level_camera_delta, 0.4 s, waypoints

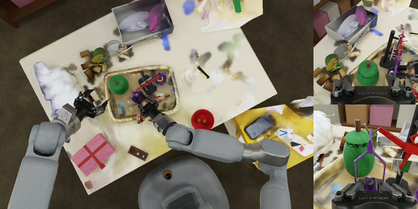R -90 1183 114, -57 53 62, 73 -1 68, 20. L -219 1010 99, 36 76 53, 83 0 -56, 69. Camera 1263, 0 100 6, 100 0 0

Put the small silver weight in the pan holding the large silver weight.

R507489493500500501501 L500500500500500500501
